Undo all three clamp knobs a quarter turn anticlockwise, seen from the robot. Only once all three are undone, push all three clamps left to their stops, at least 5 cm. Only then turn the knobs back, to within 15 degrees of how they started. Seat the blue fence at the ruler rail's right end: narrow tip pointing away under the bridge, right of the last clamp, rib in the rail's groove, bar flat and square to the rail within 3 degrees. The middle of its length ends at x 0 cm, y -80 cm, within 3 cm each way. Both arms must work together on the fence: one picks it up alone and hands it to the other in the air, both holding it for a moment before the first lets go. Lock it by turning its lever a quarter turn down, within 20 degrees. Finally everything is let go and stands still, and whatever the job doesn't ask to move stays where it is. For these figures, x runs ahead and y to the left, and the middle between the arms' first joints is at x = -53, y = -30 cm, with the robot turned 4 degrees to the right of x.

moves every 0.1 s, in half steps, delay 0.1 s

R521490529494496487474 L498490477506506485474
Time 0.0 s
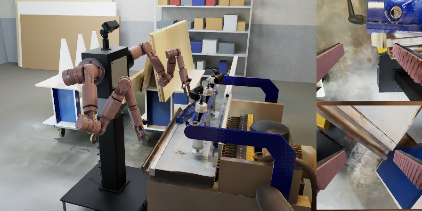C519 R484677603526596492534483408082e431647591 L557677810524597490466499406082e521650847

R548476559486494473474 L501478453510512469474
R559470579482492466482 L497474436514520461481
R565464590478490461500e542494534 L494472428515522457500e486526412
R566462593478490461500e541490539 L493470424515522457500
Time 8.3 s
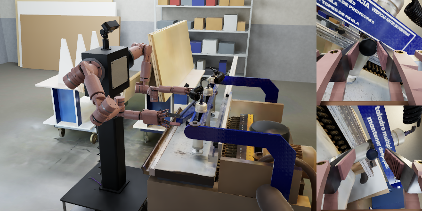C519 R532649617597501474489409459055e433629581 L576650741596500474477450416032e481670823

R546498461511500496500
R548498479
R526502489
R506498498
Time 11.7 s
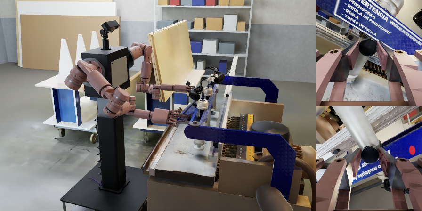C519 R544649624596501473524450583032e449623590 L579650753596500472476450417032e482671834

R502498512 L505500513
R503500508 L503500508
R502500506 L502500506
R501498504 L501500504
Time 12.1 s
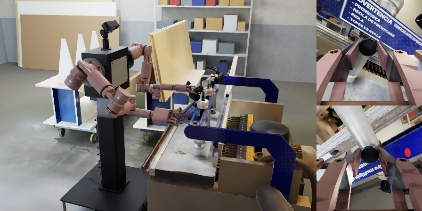C519 R545649626596501473524450583032e450623591 L580650755596500473476450417032e482671836

hold
hold
hold
R501500502500500500524
R501500502500500500524
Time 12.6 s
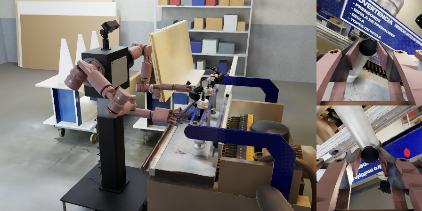C519 R545649627596501473524450583036e450623591 L580650755596500473476450417032e482671836

R500500500500498500518
hold
hold
hold
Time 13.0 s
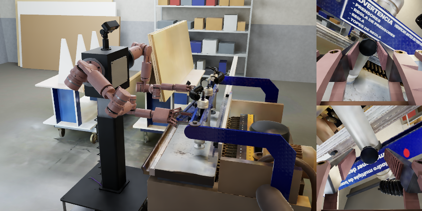C519 R545649626596501473524450584054e450624591 L580650755596500473476450417032e482671836

hold
R467500516
R436500529
R458502563
R489502595
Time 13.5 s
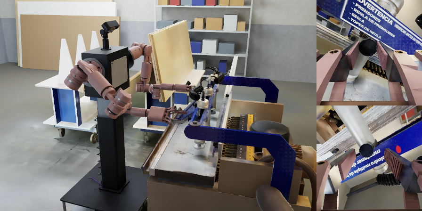C519 R538648632596500474523450584054e450626594 L580650755596500473476450417032e482671836

R510500607
R525502610
R530500606
R529498607
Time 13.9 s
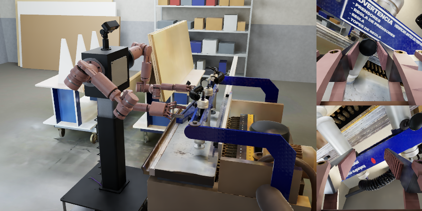C519 R541650657597501474523451584054e457634616 L580650755596500473476450417032e482671836

R530500604
R533500601
R546500565
R555500530
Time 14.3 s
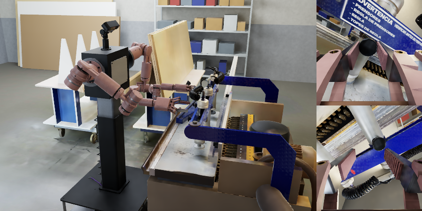C519 R548649674597501474523450584054e460637632 L580650755596500473476450417032e482671836

R553500505
R547500490
R525498491
R505498496
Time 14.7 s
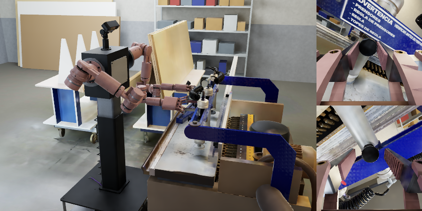C519 R559649675597501474523451584054e462635636 L580650755596500473476450417032e482671836

hold
hold
R501498502500500500493
R501498504500500500493
R501498502500500500487
